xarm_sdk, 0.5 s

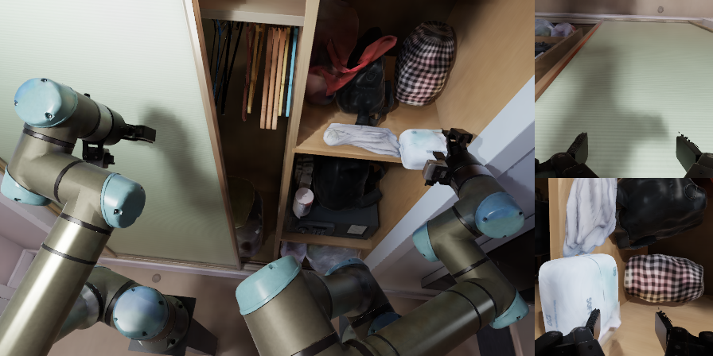R 462 -413 897, 90 -3 -44, 44 1 90, 59. L 365 366 931, 48 0 -88, -2 100 0, 88. Camera -97 2 1578, 51 3 -86, 10 -99 2
right.set_servo_cartesian([461.6, -413.4, 896.6, 115.9, 1.2, 88.8])
right.set_gripper_position(570)
left.set_servo_cartesian([365.1, 366.0, 931.2, -179.7, 28.4, -178.8])
left.set_gripper_position(850)

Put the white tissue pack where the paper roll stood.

right.set_servo_cartesian([451.7, -416.4, 867.2, 109.6, 0.1, 89.1])
right.set_gripper_position(842)
